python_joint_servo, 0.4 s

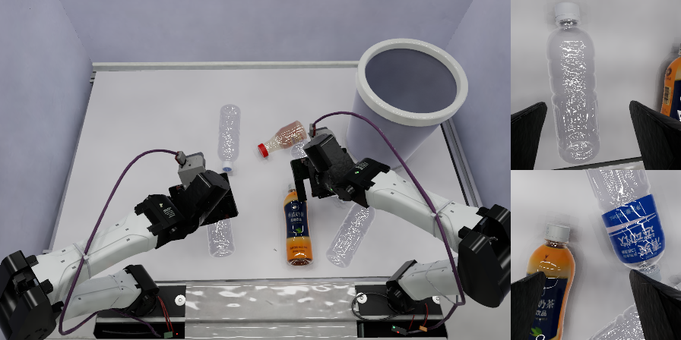R joints 41 77 52 -30 14 22, 263 -117 99, 57 16 -80, 26 -97 -1, 86. L joints -50 60 39 -34 -24 -54, 201 134 108, 66 -15 -74, 11 -95 29, 85. Camera -169 41 945, 49 -1 -87, -1 -100 0
right.servo_j([0.710, 1.351, 0.911, -0.520, 0.246, 0.384])
right.gripper.move(0.086)
left.servo_j([-0.878, 1.040, 0.680, -0.588, -0.416, -0.949])
left.gripper.move(0.085)

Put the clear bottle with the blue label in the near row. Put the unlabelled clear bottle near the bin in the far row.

right.servo_j([0.504, 1.528, 1.047, -0.378, 0.093, -0.168])
left.servo_j([-0.870, 1.046, 0.683, -0.608, -0.415, -0.964])
left.gripper.move(0.086)
